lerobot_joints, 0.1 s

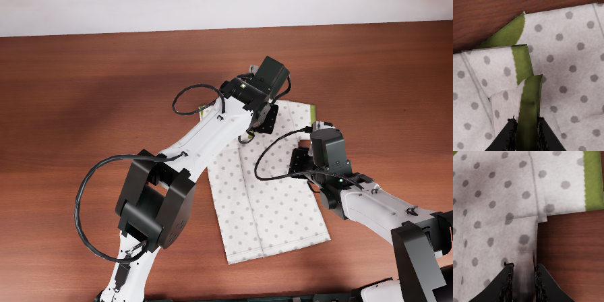R joints 15 91 34 8 -2 24, 351 -149 38, 62 21 -76, -5 -95 -30, 12. L joints -37 129 109 -50 -6 -18, 430 -45 79, 34 -11 -93, -30 -95 0, 11. Camera 22 24 895, 37 0 -93, -3 -100 -1
{"right_j1.pos": 15.0, "right_j2.pos": 91.1, "right_j3.pos": 33.7, "right_j4.pos": 7.8, "right_j5.pos": -2.4, "right_j6.pos": 24.4, "right_grip.pos": 13, "left_j1.pos": -37.3, "left_j2.pos": 129.1, "left_j3.pos": 109.1, "left_j4.pos": -49.9, "left_j5.pos": -6.4, "left_j6.pos": -17.5, "left_grip.pos": 13}

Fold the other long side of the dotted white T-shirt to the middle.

{"right_j1.pos": 15.0, "right_j2.pos": 91.1, "right_j3.pos": 33.7, "right_j4.pos": 7.8, "right_j5.pos": -2.4, "right_j6.pos": 24.4, "right_grip.pos": 0, "left_j1.pos": -38.3, "left_j2.pos": 132.1, "left_j3.pos": 107.8, "left_j4.pos": -47.9, "left_j5.pos": -6.7, "left_j6.pos": -19.0, "left_grip.pos": 0}
